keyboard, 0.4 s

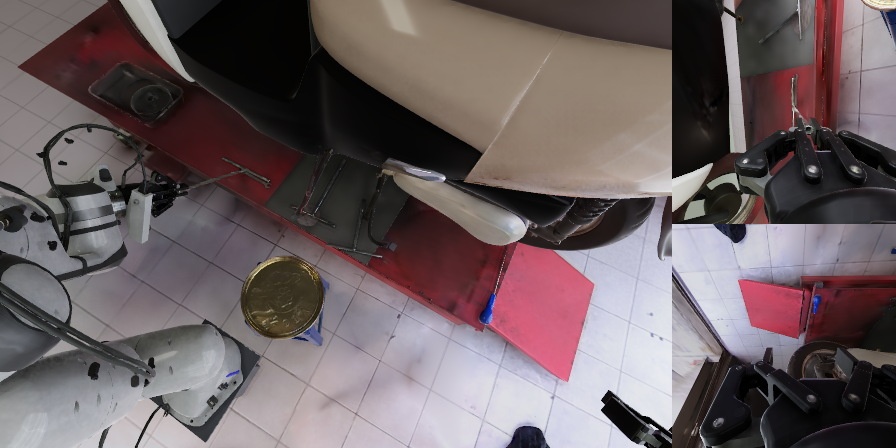R 467 566 -79, 25 88 41, -85 -1 53, 89. L -430 772 436, 52 65 56, -36 76 -54, 15. Camera 1296, 0 92 39, 100 0 0

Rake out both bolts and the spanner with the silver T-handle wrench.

L> a3 r1 s6 x15
